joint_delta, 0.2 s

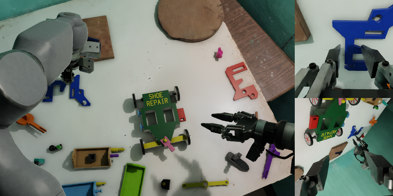R joints 33 17 -85 126 -70 18 3, 385 -20 199, 29 80 -52, -62 57 53, 60. L joints 131 64 -45 -65 -52 13 49, 550 444 38, -3 26 -97, -100 -9 1, 34. Camera 183 140 922, 33 2 -94, 6 -100 0

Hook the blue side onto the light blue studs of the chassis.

R500500500500500500500501 L517499498510499497491499
